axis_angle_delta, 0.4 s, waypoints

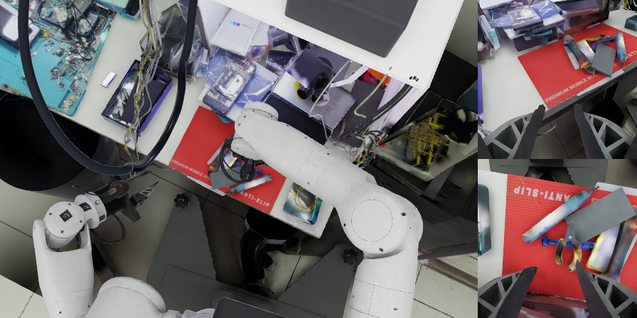R 412 93 92, 2 -3 -100, -2 100 -3, 46. L 292 329 84, 70 -44 -56, -59 -80 -11, 36. Camera 129 41 1261, 23 8 -97, 31 -95 0

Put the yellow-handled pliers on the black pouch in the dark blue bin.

right position: 0.3 1.3 0.1; rotation: 0.39 0.22 -0.89 4.3; gripper: 4.7
left position: 0.0 0.0 0.0; gripper: 3.5
